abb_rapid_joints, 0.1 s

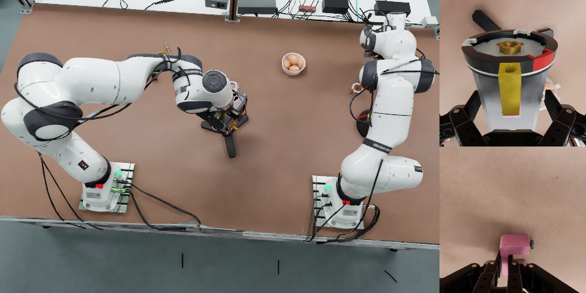R joints 0 57 -24 -74 1 104 -39, 577 -779 18, -46 -18 -87, 37 -93 0, 13. L joints -37 1 -30 -129 16 141 133, 251 5 234, 23 -12 -97, 52 85 2, 88. Camera -302 10 1276, 36 1 -93, 6 -100 1
T_ROB_R: MoveAbsJ [-0.2,56.7,-23.7,-73.7,1.0,104.2,-39.4], vmax, fine, tool0;
T_ROB_R: g_MoveTo 12.7;
T_ROB_L: MoveAbsJ [-36.7,0.8,-29.7,-128.8,15.5,141.0,132.8], vmax, fine, tool0;
T_ROB_L: g_MoveTo 88.2;

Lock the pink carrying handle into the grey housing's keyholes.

T_ROB_R: g_MoveTo 0.1;
T_ROB_L: MoveAbsJ [-36.7,0.8,-29.7,-128.3,15.4,140.9,132.8], vmax, fine, tool0;
T_ROB_L: g_MoveTo 88.4;
